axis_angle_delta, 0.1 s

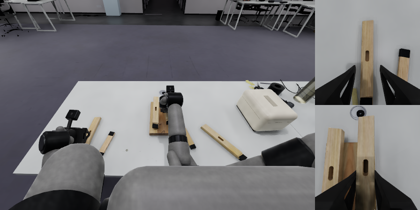R 566 -9 61, 57 -1 -82, -1 -100 0, 34. L 388 419 67, 58 -3 -81, -5 -100 0, 50. Base. Camera 63 61 613, 69 0 -72, 0 -100 0

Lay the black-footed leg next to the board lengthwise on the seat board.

right position: 0.1 0.3 -0.2; rotation: -0.09 -0.78 0.62 0.5; gripper: 2.0
left position: 0.1 -0.2 -1.2; rotation: -0.14 0.67 -0.73 1.1; gripper: 5.1
